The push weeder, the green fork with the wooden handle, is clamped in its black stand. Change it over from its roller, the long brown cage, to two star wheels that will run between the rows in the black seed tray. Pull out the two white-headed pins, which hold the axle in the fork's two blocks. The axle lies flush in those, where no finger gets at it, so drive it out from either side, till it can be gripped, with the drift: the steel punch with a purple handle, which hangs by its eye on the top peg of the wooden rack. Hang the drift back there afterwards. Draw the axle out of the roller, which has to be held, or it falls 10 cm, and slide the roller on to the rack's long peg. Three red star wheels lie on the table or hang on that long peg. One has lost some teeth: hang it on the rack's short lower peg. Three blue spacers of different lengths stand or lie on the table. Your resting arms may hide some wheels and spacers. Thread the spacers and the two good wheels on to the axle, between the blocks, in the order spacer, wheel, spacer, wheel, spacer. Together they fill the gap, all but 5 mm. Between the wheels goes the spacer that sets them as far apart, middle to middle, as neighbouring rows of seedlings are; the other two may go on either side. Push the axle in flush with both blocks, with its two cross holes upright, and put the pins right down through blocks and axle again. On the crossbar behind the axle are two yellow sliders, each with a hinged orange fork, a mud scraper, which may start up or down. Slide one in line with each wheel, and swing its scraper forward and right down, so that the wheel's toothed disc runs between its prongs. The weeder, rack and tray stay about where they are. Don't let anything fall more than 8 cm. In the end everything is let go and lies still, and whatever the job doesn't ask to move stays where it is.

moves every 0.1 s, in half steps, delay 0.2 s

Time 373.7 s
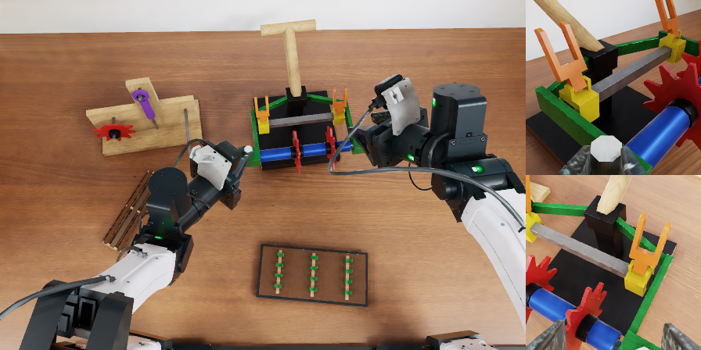C568 R540666343451561562582509556046 L491680337563520575576500435013

R496478563475550483500
R496478563476550482500
R494482561479548484500
R494484556485542487500
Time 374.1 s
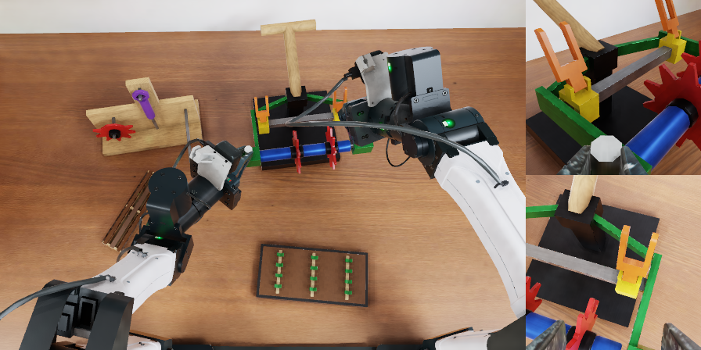C568 R536665350470578556592508538046 L491680337563519575576501435013

R499488544492534491500
R501494535495526493500
R502500528495520496500
R499504526497516497500
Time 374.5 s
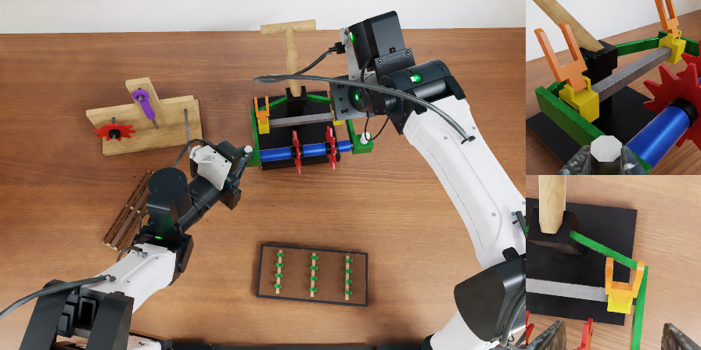C568 R534664356486585550598503522046 L491680337563519575576501435013

R497508524497514497500
R497504519498512499500
R497506516498508499500
R498508514500506500500
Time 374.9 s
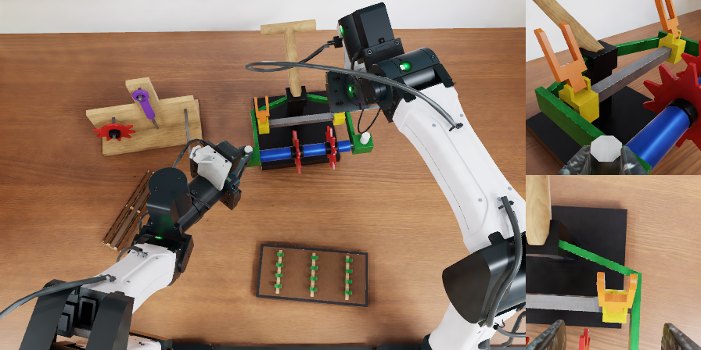C568 R534665359491587549599501516046 L491680337563519575576501435013

R498508514
R498506514
R498506514
R498506511
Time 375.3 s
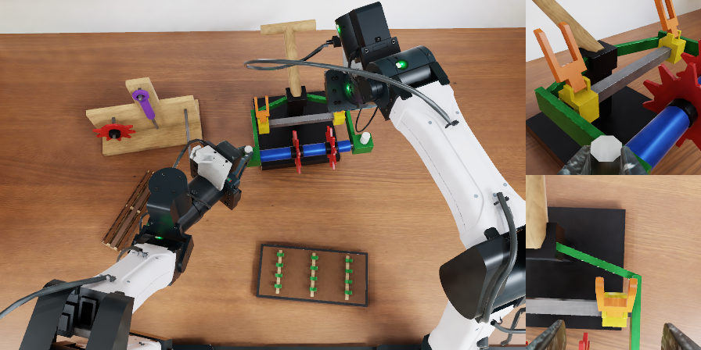C568 R534666359492587548599501515046 L491680337564519575576501435013

R498504511
R498504511
R498504511
R498504511
R498504511
R498504511
R498504511
R498504511
R498504511
R498502511
R498496509
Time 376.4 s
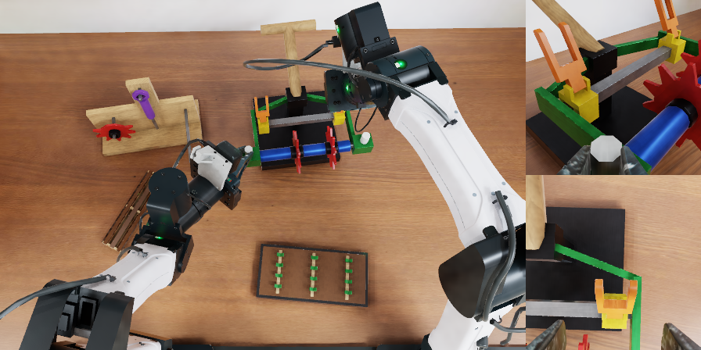C568 R534667359493587548599501514046 L491680337564519575576501435013

R499492504
R499490504
R499492504
R499492504
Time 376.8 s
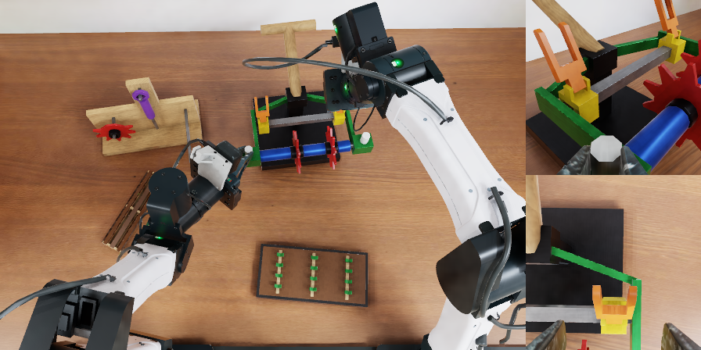C568 R534668360493587548599501513046 L491680337563519575576501435013

R499492504
R497492503
R499492504
R499492504
R497492503
R499492502
R500494503
R500494503 L500500500501500498519
R500494503 L500500500501500498519
R499494502 L500500500500500500514
R499494502
R499494502 L500496497
R499494502 L500496497
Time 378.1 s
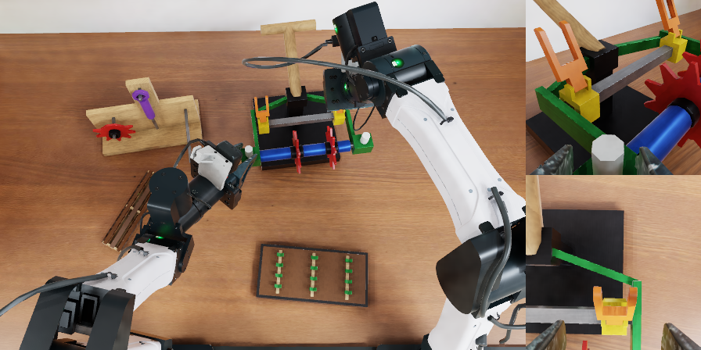C568 R534668360493587548599501513046 L491681337563519575576501435030

R500500506 L497492495
R501506508 L494488492
R501524511 L488470484
R502542513 L480450477
R503556508494502498500 L468442470506500500540
R506566502490502496500 L458446469504500501540
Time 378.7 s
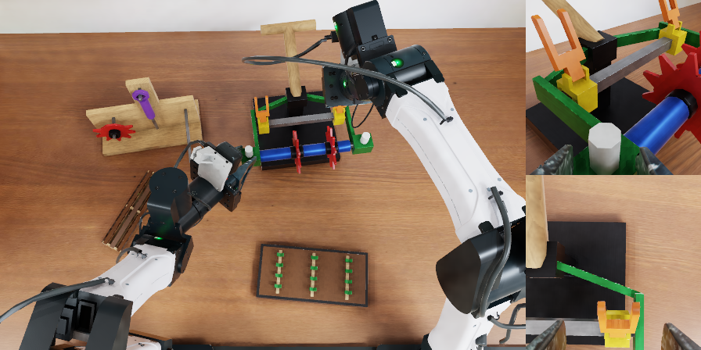C568 R533667363492585552599502513046 L490681336563523574576499435030

R508556499491502495500 L441466467499498504521
R511544496493502496500 L431482466493498508500
R511532494493500496500 L450484475498502506500
R509528492493500496500 L453486481498504509500
